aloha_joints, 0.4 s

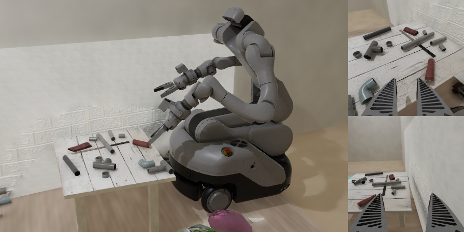R joints -128 4 8 -163 6 -17 6, 337 -263 207, 93 -1 -37, -2 -100 -2, 119. L joints 50 34 10 -135 -69 78 33, 490 95 91, 59 -33 -74, -48 -88 1, 52. Camera 987 1742 835, -33 -88 -34, -94 35 0
[0.871, 0.586, 0.167, -2.363, -1.208, 1.362, 0.583, 0.44, -2.236, 0.064, 0.139, -2.852, 0.107, -0.291, 0.096, 0.99]

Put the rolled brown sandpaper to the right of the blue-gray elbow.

[0.509, 0.705, 0.583, -2.202, -1.123, 1.260, 0.317, 0.50, -2.236, 0.064, 0.139, -2.852, 0.107, -0.291, 0.096, 0.99]
